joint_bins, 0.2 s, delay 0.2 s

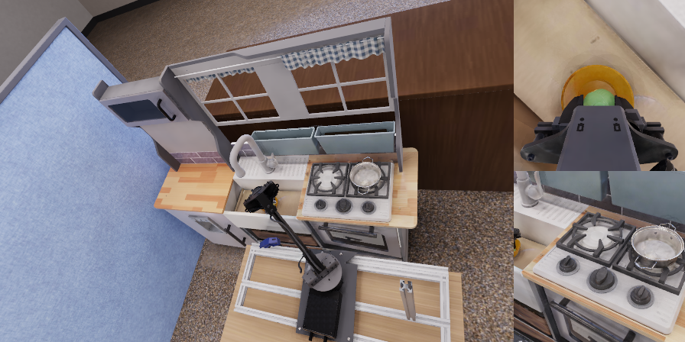R joints 48 41 10 -1 19 5, 270 312 -68, 22 24 -95, 72 -70 -1, 33. Camera -202 -259 966, 45 49 -75, 27 -87 -41

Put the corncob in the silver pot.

127 116 133 129 134 126 127
